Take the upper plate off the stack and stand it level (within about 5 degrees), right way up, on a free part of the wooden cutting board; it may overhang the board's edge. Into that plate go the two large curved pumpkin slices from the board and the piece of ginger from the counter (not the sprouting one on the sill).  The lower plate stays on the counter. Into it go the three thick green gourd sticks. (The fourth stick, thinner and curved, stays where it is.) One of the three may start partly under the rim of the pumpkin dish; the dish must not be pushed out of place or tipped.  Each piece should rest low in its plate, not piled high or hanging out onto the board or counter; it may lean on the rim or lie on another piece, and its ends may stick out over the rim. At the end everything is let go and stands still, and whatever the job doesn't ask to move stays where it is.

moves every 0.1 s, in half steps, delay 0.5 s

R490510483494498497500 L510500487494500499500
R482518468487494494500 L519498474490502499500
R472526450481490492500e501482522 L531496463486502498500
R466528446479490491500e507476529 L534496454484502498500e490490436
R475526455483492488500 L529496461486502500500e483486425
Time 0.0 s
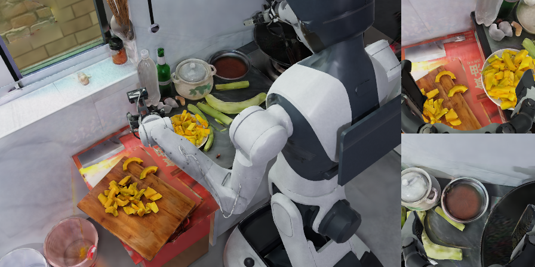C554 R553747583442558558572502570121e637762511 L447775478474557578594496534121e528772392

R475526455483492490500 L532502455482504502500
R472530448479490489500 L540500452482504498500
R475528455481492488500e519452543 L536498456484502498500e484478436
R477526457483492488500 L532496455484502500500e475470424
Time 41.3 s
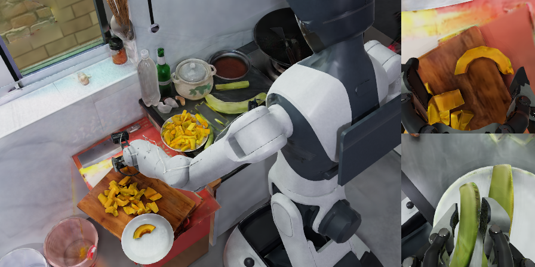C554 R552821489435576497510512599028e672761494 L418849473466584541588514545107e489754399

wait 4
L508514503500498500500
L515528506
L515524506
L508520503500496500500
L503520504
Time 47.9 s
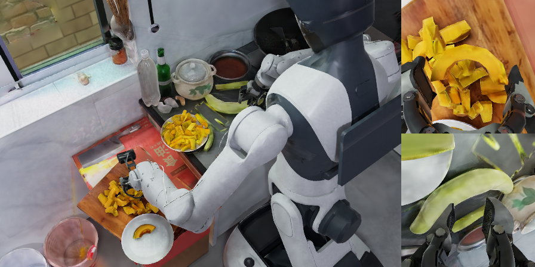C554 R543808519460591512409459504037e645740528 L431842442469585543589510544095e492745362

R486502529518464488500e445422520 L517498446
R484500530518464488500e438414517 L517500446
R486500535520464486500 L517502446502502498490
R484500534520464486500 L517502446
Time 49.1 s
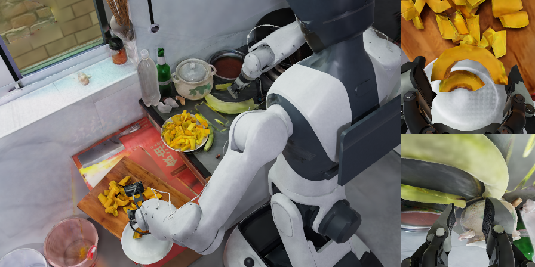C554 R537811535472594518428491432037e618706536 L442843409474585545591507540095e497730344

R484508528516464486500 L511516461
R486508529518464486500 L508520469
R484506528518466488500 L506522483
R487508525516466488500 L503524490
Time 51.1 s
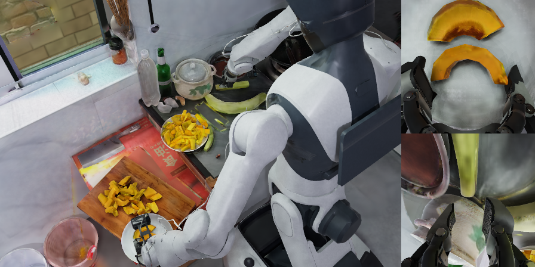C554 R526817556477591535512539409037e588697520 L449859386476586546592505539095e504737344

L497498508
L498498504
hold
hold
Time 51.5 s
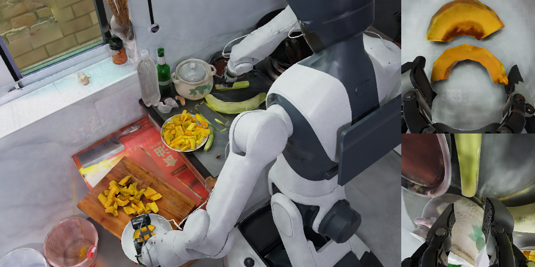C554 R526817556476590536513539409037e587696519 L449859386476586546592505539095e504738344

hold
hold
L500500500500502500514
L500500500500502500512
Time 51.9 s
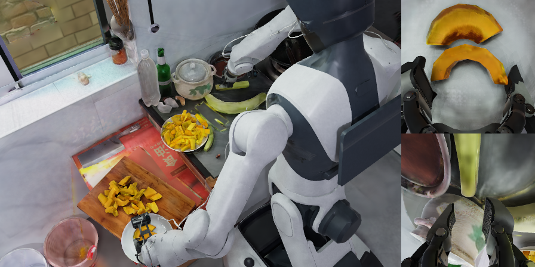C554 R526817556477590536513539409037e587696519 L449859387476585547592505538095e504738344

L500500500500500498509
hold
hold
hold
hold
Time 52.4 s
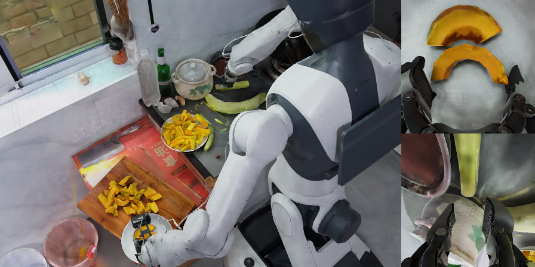C554 R526817556477590536513539409037e587696519 L449859387476585547592505538100e504738344

L500472500
L500446500
L503432510
L509434523500502502500
L512432532
L510458517
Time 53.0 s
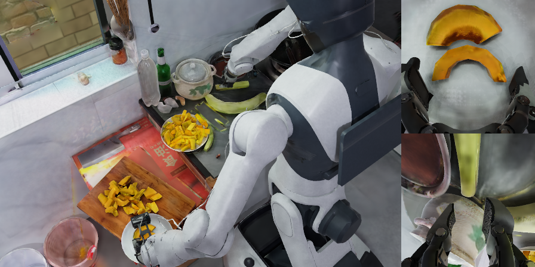C554 R526817556477590536513539409037e587696519 L449858387477585547592505538105e504736344

L511468527502504502500
Re493496493 L515466544
Re493496493 L517456562504504502500e505482493
L511470544e507492493
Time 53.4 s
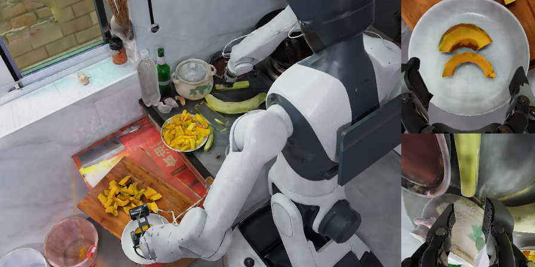C554 R526817556477590536513539409037e587696519 L449845390475585547592506538105e501725339

R493510505 L509470541502502502500
R487522508498500502500 L512464550502502504500
R485530510 L514454564503504504500
R491522505 L511470542
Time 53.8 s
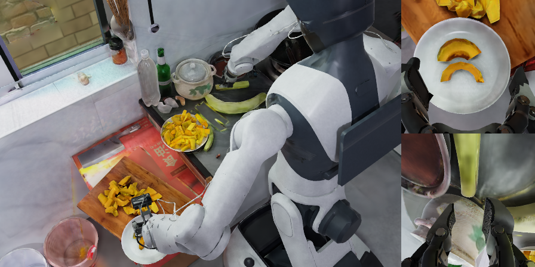C554 R526817556477590536513540409037e587697519 L451836399475584549593507536105e500718338

R491520505498500500500 L511470542502502502500
R489522507 L512464550502502502500
R489526509498500502500 L514454564504504502500
R494518503 L509468543e506504497
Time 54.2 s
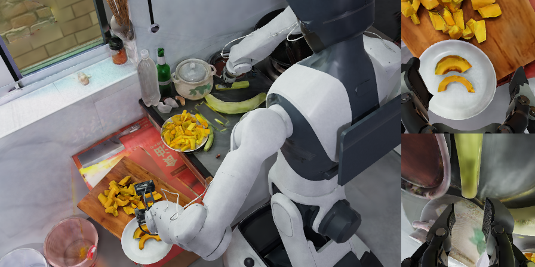C554 R524820558476590535513539409037e586700519 L453829409474583550593509535105e500716337

R495514505 L511470544502502502500e506506497
R495514507 L512462552503502504500
R495518505 L512452568505504505500
R496512502 L509468545
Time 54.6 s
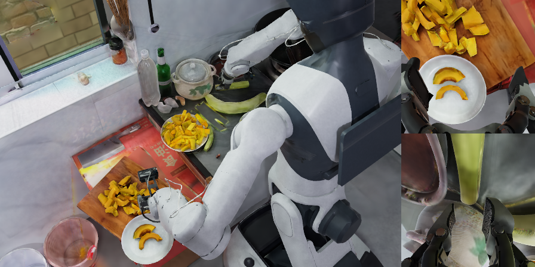C554 R522824559476591534513538408037e585705518 L455822418473582551594510533105e500715337

R496512502 L508472547502504502500
R495512505 L511472556502502504500
R495516505 L515464572503504504500
R496512503 L514476550
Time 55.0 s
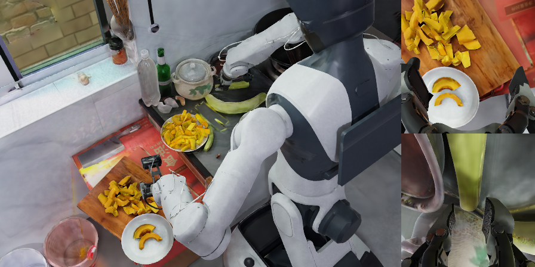C554 R521827560475591534513537408037e585709518 L458816428473581552594511532105e499715337

R498506500 L514480552504504502492e486516516
L515484560502502502492e479524524
L517476577504504502495
L511480556504504502500
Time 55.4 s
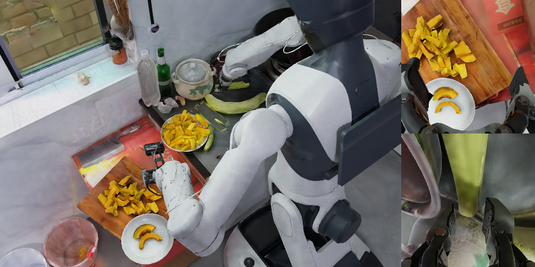C554 R521829561475591534513537408037e585712517 L459810438471580553594513531105e495716340

R498500498500498500463 L514488554504504502489
R498500498500500500463 L515494562502502504489
R498500498500500500474 L515488578503502504492
R500500500500500500474 L511488558
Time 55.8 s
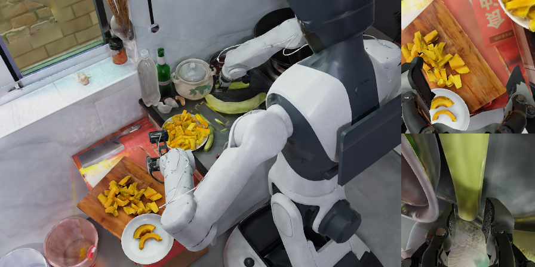C554 R521830561475591533513537408037e585713517 L462807447471579555594514530099e492719344

R500500500500500500474 L511492556506502503489
L512500564504504502489
L517498577504504502493
L511496556
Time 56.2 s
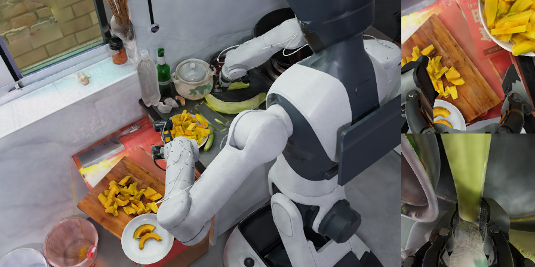C554 R521830561475591534513537408027e585713517 L464805459471578556595516528088e489726350

R502500496 L513496556504502502489
R505500495 L512500564502502502489
R507500491 L517496577504502502492
R505500493 L513496556e513540544
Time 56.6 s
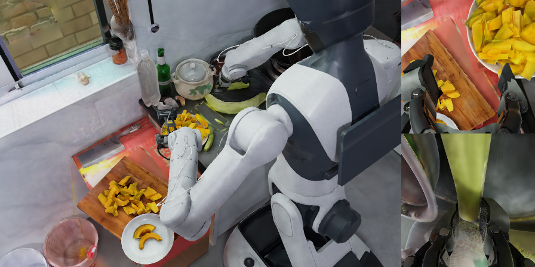C554 R521830561475591534513537408027e585713517 L467805473470576558595518526077e489738358

R505500493 L514498554502502502489e515538546
R505500493 L514500564502502502489
R507500489 L519496577504504502493
R505500491 L514498554
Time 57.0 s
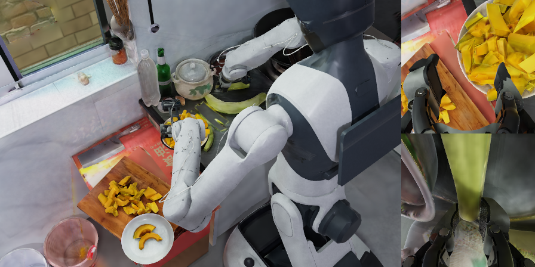C554 R521830560475591534513538408027e585712517 L470804485470574559595519525066e491747367

R505500491 L514498552502502502489
R505498491 L515500562502502504489
R505498489 L519498577504504502493
R503498492 L512498554
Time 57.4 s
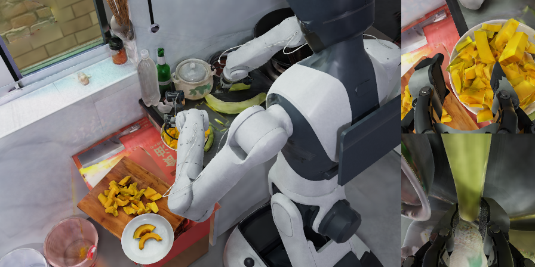C554 R522830559475591534513538408027e585711517 L472804495469573561595520524056e492753376

R503498492 L512502552502502502488
R505498493 L515510562502502504488
R505498491 L519512575502504504492
R503498494 L514506552
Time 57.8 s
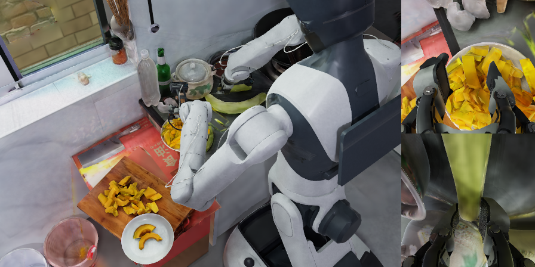C554 R523830557476591534514538408027e585710517 L475804506469572562595522522046e494757387

R503498494 L511518544e523512541
R503498492 L509530543e527512542
R503498492 L513532542
R503498494 L508522535
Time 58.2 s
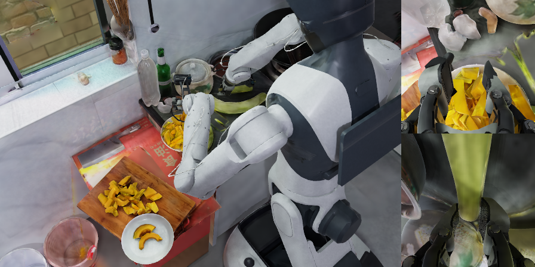C554 R525830555476591534514537408026e585708518 L478806520468571563595524521034e497760399

R500498496 L509518527
R500498496 L506518521
R500498496 L506516517
R500498496 L505514513
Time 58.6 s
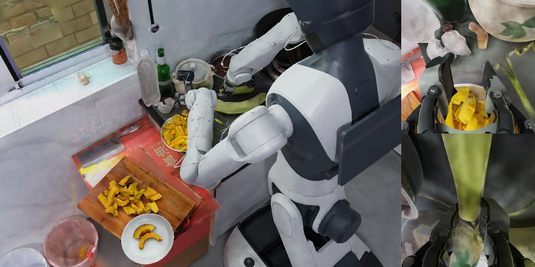C554 R526830554476591534514537408026e585708518 L479810527468570564595524521034e500762407

R500498498 L505510511
R500498498 L503510510
R500498498 L505510511
R500498496 L505510511
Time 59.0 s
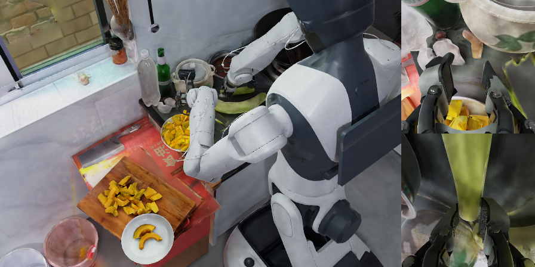C554 R526830553476591533514537408026e585707518 L480814532468570564595524521034e503762413

L505506509
L503502504
hold
hold
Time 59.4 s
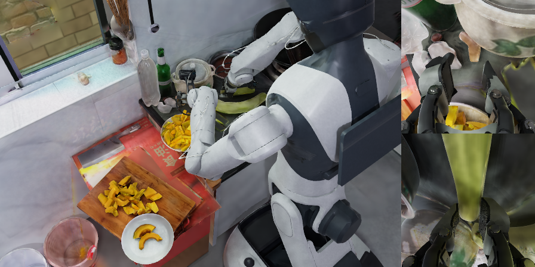C554 R527830552476591533514537408026e585706518 L481816534468570564595524521034e504762415

hold
hold
hold
hold
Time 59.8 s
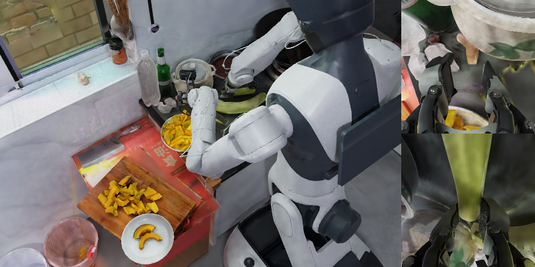C554 R527830552475591533513537408026e585706518 L481817535468570564595524521034e505762417

hold
R500500500500500500514 L495520507502496500500
R500500500500500500511 L490540513502490500500
R500500500500500500509 L491534507500492500500
R510502501493500495500 L493524507
R516504502487502492500 L491522511500498500500
R513500510491502495500 L493520507
R513500508489502495500 L495516507
R520502504487502492500 L493514507
R517502508489502493500 L495514505
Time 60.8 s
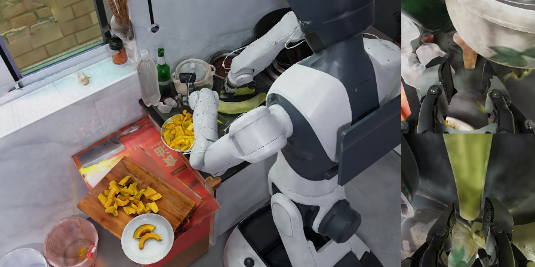C554 R527830551476592531514535407035e586706518 L480823537466569563594524524034e507762420

R515504506489502495500 L495510505
R511504505490502497500 L495508505
R513504506491502495500 L496502503
R514504502491502493500 L498502500
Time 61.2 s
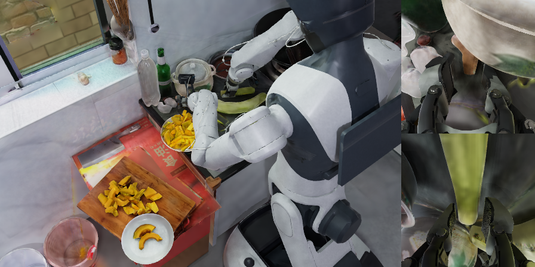C554 R530830552481595523514526405035e587706520 L479827539465570563594524525034e508761423

R514504504491502495500
R508502501494500497464 L498502498500498500472
R504502502498500500464 L498502498500498500472
R502502500500500500476 L498500498500498500483
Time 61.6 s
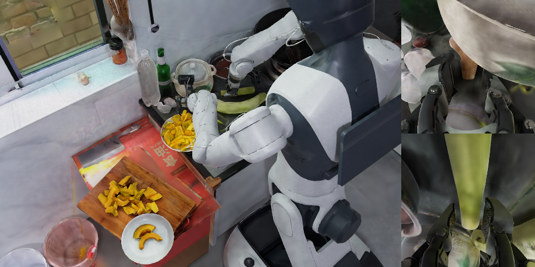C554 R533830553484597517514519403035e589707521 L478829540465569563594524525034e509761424

R502502500500500500476 L500500498500500500484
R502502498500500498476 L500500500500500500484
L498500500500500500484
hold
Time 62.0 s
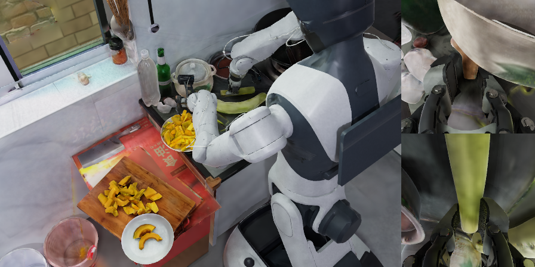C554 R535831553487598512514514402025e589708522 L478829540465569563594524525022e509761425

hold
hold
hold
hold
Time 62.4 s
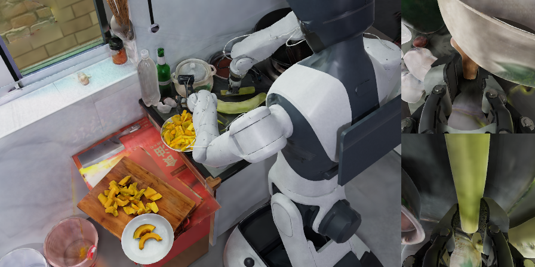C554 R535831553487598512514514402025e589708522 L478829540465569563594524525022e509761424

hold
L497480492
L492460483
L494440481
L497430477
L504432466
L509440457
L512448449
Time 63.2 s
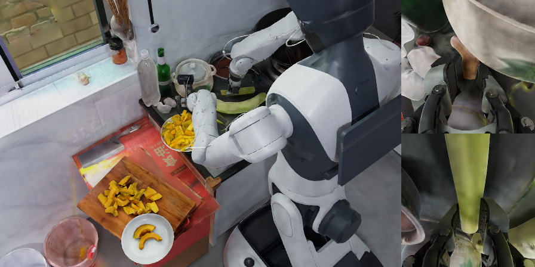C554 R535831553488598512514514402025e589709522 L477825538465570562594525525022e507761421

L510466467
R500494500 L503476460
R500488498 L501478442
R500482498 L499474429
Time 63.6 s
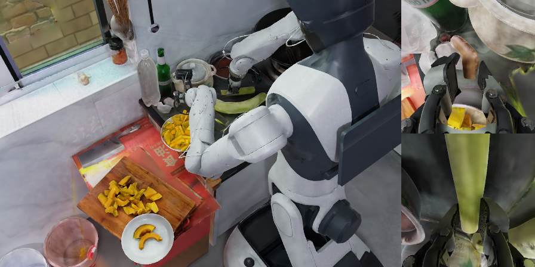C554 R535831553488598512514514402025e589709522 L477814533465570563594525525022e503762414

R495482505 L502482452e502502454
R493476507 L498492451e504502452
R494470503 L493498439
R492464503 L489500424
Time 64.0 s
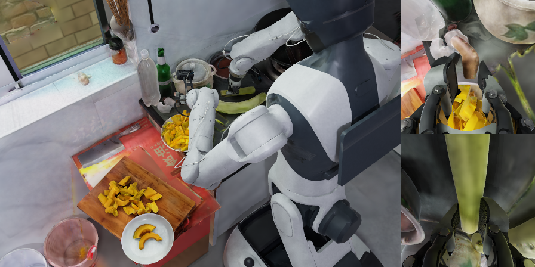C554 R535831552488599512514513402025e589708522 L478806522465569563594525525022e500762403

R491472507 L494500449
R493468505 L494500449
R494460503 L493498439
R492454503 L489502424
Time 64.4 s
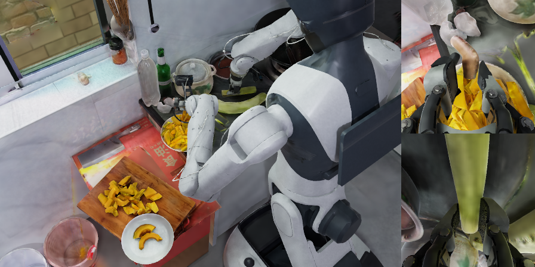C554 R536828552489599511515513402025e590705522 L477804511465569563594524525022e499761392

R491464505 L494502447
R496466500 L494500447
R498462496 L491498439
R499456494 L489502424e508466431
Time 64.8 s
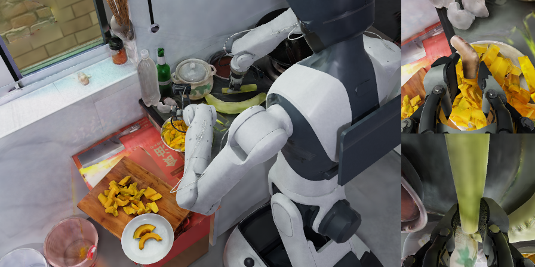C554 R536823551489599511515513402025e590700522 L475804499465569563594524525022e497758380

R496466498 L494502447e510480453
R501476492502504504490 L494502447
R508480483502508502490 L491500439
R511478475502508502490 L489502424
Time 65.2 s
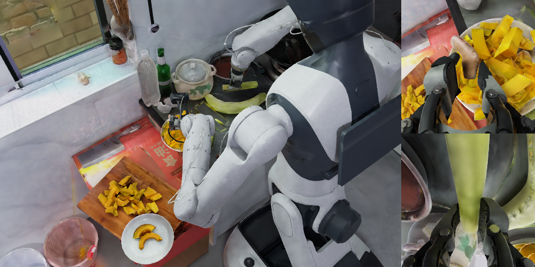C554 R537817550489599511515513402025e591695522 L473804487465569563594524525022e497753369

R504480484 L495502445
R504486482500506502490 L495502445
R507490479502508502490 L494500437
R512492471502508502490 L489504422
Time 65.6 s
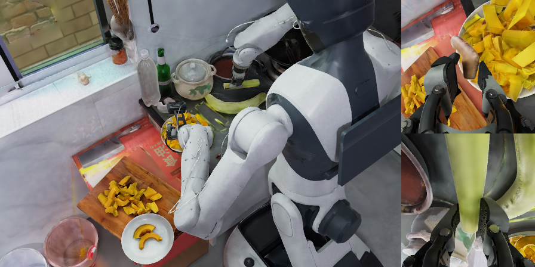C554 R538813548489599512512514402025e593690522 L471804478465569563594524525022e497747359

R506492481 L494504447e514464465
R506492483500504504490 L494506447e520468468
R509490479502506504490 L494504437
R514492471502508502490 L489510422
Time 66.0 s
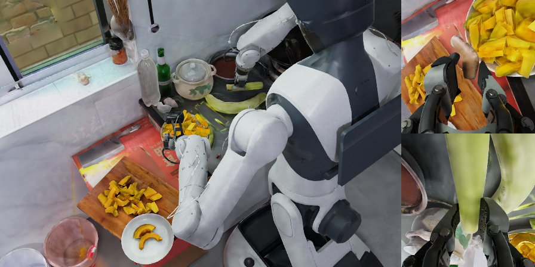C554 R541812542490599513507514401025e594686522 L469804464465569564594524525022e498737349

R504492480 L495508445
R504492482500504502490 L493512445
R507490479502508502490 L492514437
R512492471502508502490 L489522422
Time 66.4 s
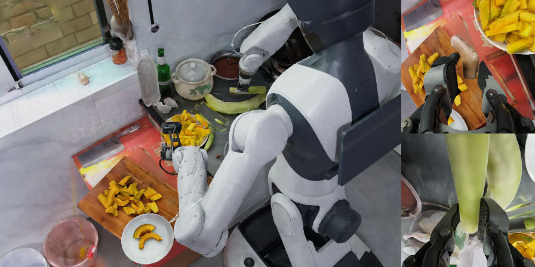C554 R545812537490598514502514401025e595683522 L467804452465569564594524525022e500728341

R504492480 L493514445
R506492483500504504490 L492518447e532492484
R509492479502508504490 L491522440e536494482
R514492471502508502490 L487530424
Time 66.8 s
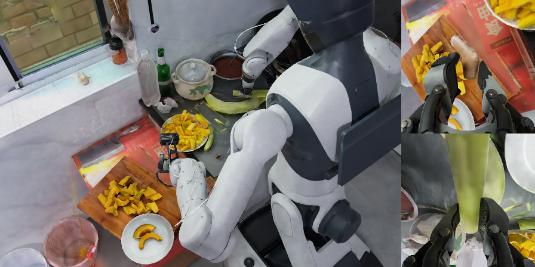C554 R548811532491598515497515401025e595682522 L466806441465569564594524525022e505721336

R504492480 L490520448
R504492482500504502490 L492524451
R507492479502508502490 L493530445
R512494471502508502490 L491540428
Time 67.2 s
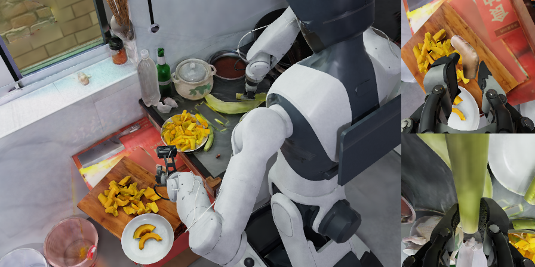C554 R551811528491598515494515401025e596680522 L464809431466569564594524525022e510718332

R504494480 L496528451
R504494482500504504490 L496528453
R504496482502508504490 L494534447e516512498
R509498477502508502490 L492542431e518516498
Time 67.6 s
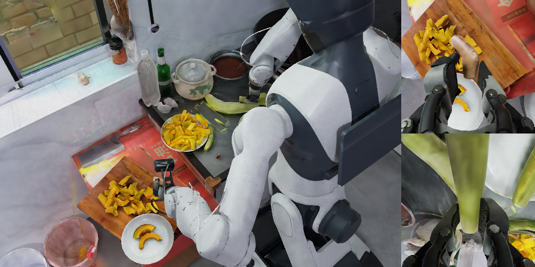C554 R554811523492598516489515402025e597680522 L462813421465569564594524525022e514716330

R504498482 L493528455
R501502488500502502490 L493528455
R499506492500504502490 L492532449
R501510490 L492540433
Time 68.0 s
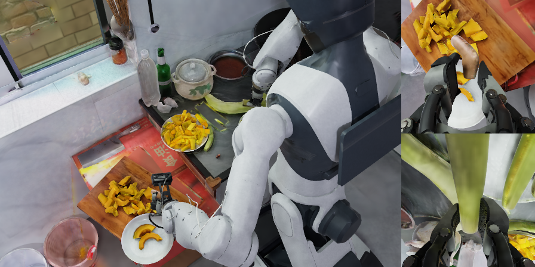C554 R557811518493598517484516403025e597680522 L460820408465569563594524525022e516716330

R499506494 L495528455
R497508496 L495528457
R494510499 L494534449
R496514500 L492542435
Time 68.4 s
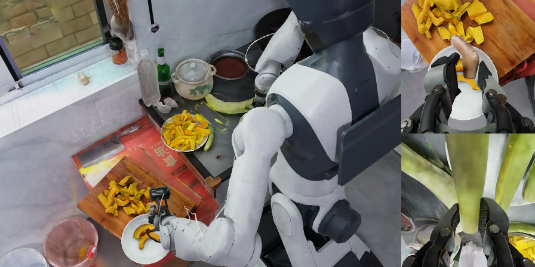C554 R559812514494598517481516403025e597681523 L458826398465569563594524525022e517719330

R496508502 L495530457
R496514503 L496536465
R493518505 L496546465
R493516505 L498544468
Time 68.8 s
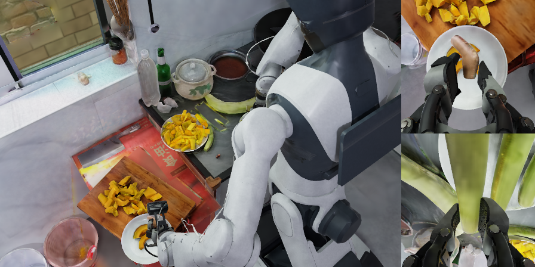C554 R560814512494598516481515403025e597683523 L457831389465569563594524525022e517721331

R493514507 L498540484
R493514507 L501538492
R493514507 L503536494
R493510507 L502524498
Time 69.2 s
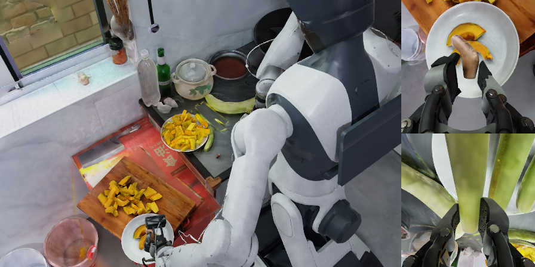C554 R560818511494598516480515403025e596686523 L455840379465569563594524525022e516727333

R491506507 L502520500
R491504507 L502518502
R491502507 L504518502
R493502507 L504516502
